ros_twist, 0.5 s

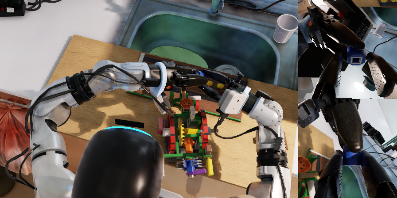R 334 -109 203, 40 92 3, 64 -30 71, 25. L 334 -97 210, 35 -88 -31, 74 46 -50, 38. Camera -90 -50 860, 47 8 -88, 16 -99 0

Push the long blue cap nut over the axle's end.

right_twist: {linear: {x: -0.003, y: -0.005, z: -0.004}, angular: {x: -0.03, y: 0.00, z: 0.01}}
right_gripper: {position: 0.000}
left_twist: {linear: {x: -0.014, y: 0.043, z: 0.007}, angular: {x: 0.02, y: 0.06, z: -0.07}}
left_gripper: {position: 0.038}
